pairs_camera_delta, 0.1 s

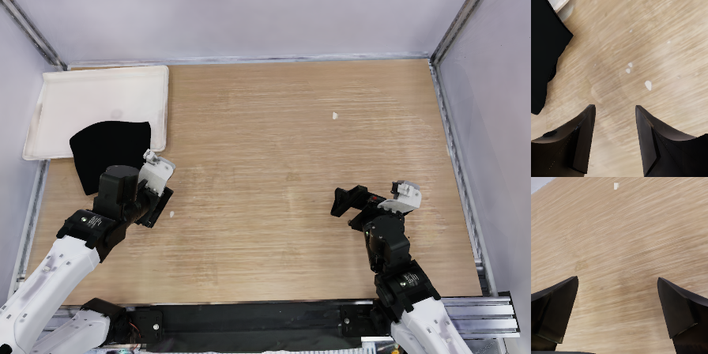R 214 48 840, 1 -74 68, 91 29 30, 93. L -279 56 867, 12 -28 95, 84 54 5, 46. Camera 918, -1 -38 -93

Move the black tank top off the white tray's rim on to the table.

L: position x=-32 y=-35 z=+3 rotation rx=+1.9 ry=-12.0 rz=+16.7 grip=-1
